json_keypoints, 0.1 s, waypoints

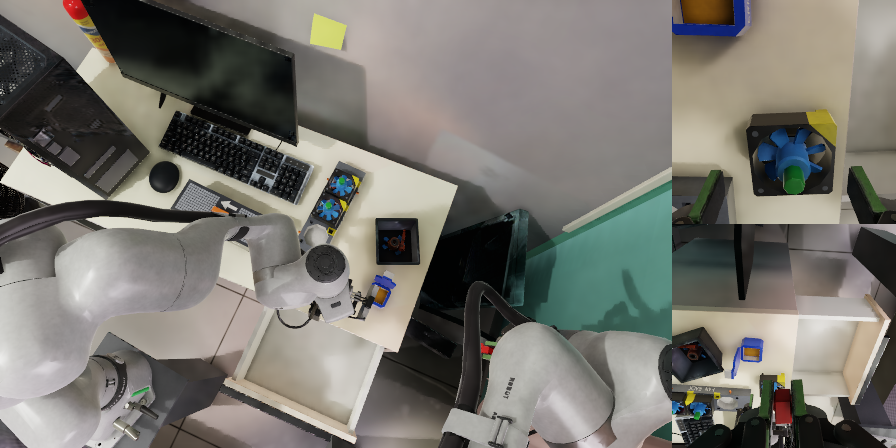R 433 -376 326, -4 25 -97, -98 -17 0, 12. L 417 -37 65, -1 1 -100, -100 -8 1, 85. Camera 294 -122 1147, 26 13 -96, 47 -88 1
{"right": {"points": [437.8, -406.1, 441.6, 448.7, -372.9, 325.6, 416.9, -378.6, 325.5]}, "left": {"points": [417.8, -37.5, 185.0, 364.8, -40.9, 65.3, 469.3, -32.3, 64.7]}}

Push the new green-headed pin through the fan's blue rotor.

{"right": {"points": [438.7, -406.5, 441.7, 443.2, -374.3, 325.8, 423.5, -377.8, 325.8]}, "left": {"points": [411.5, -31.0, 189.9, 358.8, -34.3, 70.0, 463.7, -25.8, 69.9]}}
